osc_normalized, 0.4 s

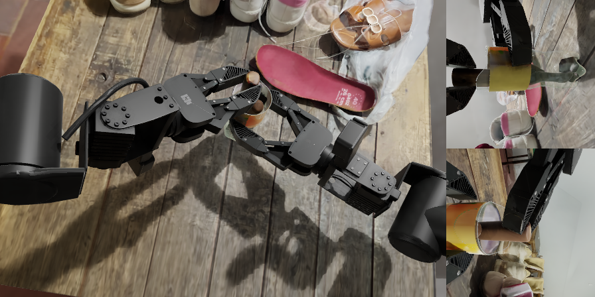R 445 -24 114, 48 86 -16, 88 -48 0, 65. L 447 -16 184, 64 -66 -39, 72 70 1, 26. Camera 153 28 710, 33 -4 -94, 15 -98 9

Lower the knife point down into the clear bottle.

[0.000, 0.000, 0.000, 0.000, 0.000, 0.000, -0.11, -0.002, -0.001, -0.002, 0.000, 0.000, 0.000, -0.23]
